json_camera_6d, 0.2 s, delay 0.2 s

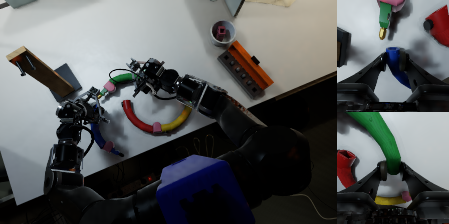R -78 -117 912, -14 5 99, 64 -76 13, 30. L -273 -9 897, 12 -7 99, 88 46 -7, 30. Camera 919, 0 -16 -99
{"right": {"position": [-0.078, -0.117, 0.912], "rotation": [-0.759, -0.646, -0.076, 0.635, -0.762, 0.126], "gripper": 0.030}, "left": {"position": [-0.273, -0.009, 0.897], "rotation": [0.452, -0.884, -0.118, 0.884, 0.462, -0.075], "gripper": 0.030}}

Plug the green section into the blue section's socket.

{"right": {"position": [-0.064, -0.138, 0.931], "rotation": [-0.848, -0.522, -0.095, 0.510, -0.851, 0.122], "gripper": 0.000}, "left": {"position": [-0.269, -0.023, 0.910], "rotation": [0.499, -0.857, -0.130, 0.856, 0.511, -0.077], "gripper": 0.000}}
